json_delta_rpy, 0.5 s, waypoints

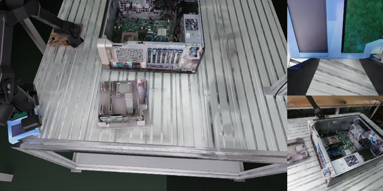R 191 -341 17, 0 1 -100, -90 44 1, 84. Camera 710 -277 749, -31 34 -89, 74 67 0

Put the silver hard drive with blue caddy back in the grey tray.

{"arm": {"position": {"x": -6.0, "y": -8.7, "z": 0.4}, "rotation": {"roll": -0.5, "pitch": -0.1, "yaw": 1.3}}}
